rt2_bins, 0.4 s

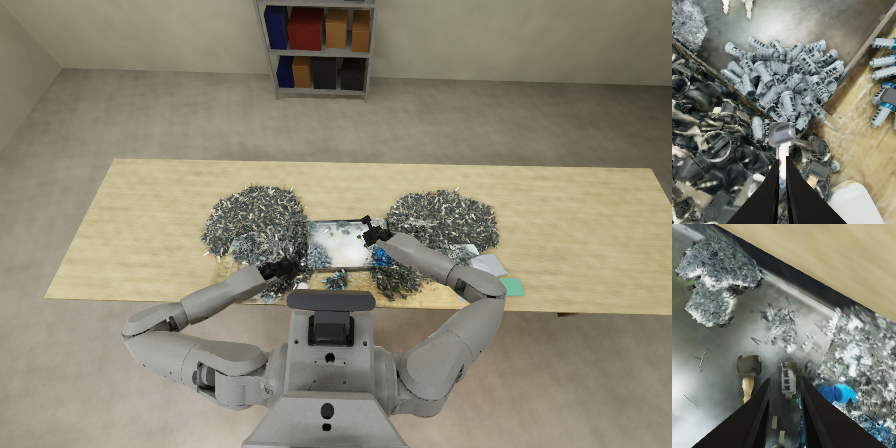R 622 -145 33, 46 30 -84, 56 -83 1, 24. L 430 180 77, 40 -43 -81, -74 -67 -1, 5. Camera 43 -13 1327, 44 2 -90, 4 -100 0

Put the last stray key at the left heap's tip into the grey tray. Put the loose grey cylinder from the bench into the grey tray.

0 128 128 128 128 128 128 186 163 97 126 128 129 129 255
